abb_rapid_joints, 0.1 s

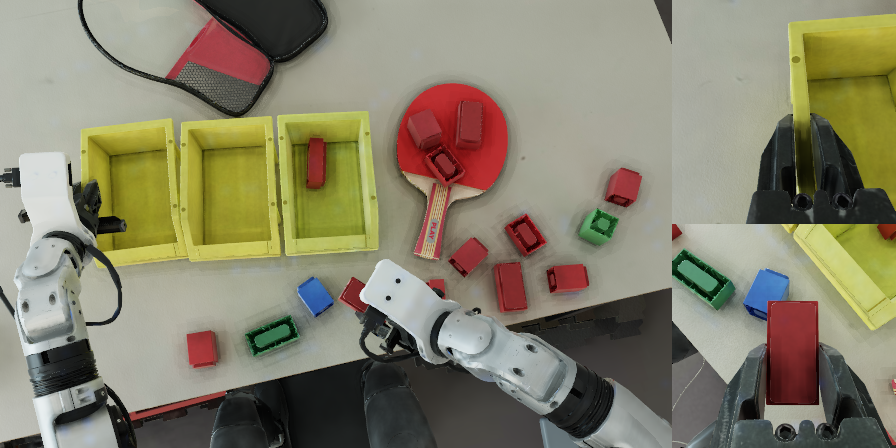R joints -9 -65 12 -40 65 52 3, 241 -110 74, 50 53 -69, 72 -70 -2, 31. L joints -53 27 0 39 -13 47 -15, 468 199 72, 80 -11 -60, -14 -99 0, 11. Camera 145 -45 838, 26 -6 -96, -23 -97 0
T_ROB_R: MoveAbsJ [-8.7,-64.9,12.5,-40.1,64.6,52.4,3.3], vmax, fine, tool0;
T_ROB_R: g_MoveTo 31.4;
T_ROB_L: MoveAbsJ [-53.4,26.6,0.1,39.1,-13.5,47.1,-15.1], vmax, fine, tool0;
T_ROB_L: g_MoveTo 11.1;

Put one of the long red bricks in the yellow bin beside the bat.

T_ROB_R: MoveAbsJ [-16.1,-59.8,9.0,-35.3,76.7,58.2,-9.0], vmax, fine, tool0;
T_ROB_R: g_MoveTo 0.0;
T_ROB_L: g_MoveTo 0.0;
